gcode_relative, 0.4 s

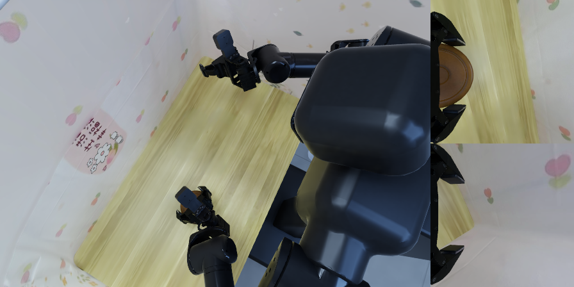R 476 -285 215, 74 -34 -58, -42 -91 0, 106. L 314 191 72, 61 -15 -78, -23 -97 1, 104. Camera 185 221 1087, 14 -25 -96, -88 -48 0

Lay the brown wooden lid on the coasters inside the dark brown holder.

T1 G91 G1 X0.0 Y0.0 Z0.0 A0.0 B0.0 C0.0 S107.4
T2 G91 G1 X-3.7 Y0.8 Z-11.2 A1.0 B2.5 C0.0 S93.0
